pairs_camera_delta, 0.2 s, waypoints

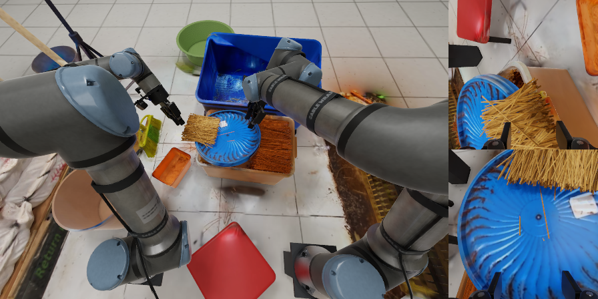R 105 -117 784, -34 69 64, -10 -70 71, 63. L -196 -118 809, 53 74 42, -53 -10 84, 50. Camera 1015, -3 -45 -89

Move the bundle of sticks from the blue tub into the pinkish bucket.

R: position x=+24 y=-4 z=+6 rotation rx=+3.5 ry=-1.2 rz=-1.2 grip=+1 | L: position x=+5 y=+4 z=+8 rotation rx=-2.8 ry=-1.7 rz=-9.0 grip=-1
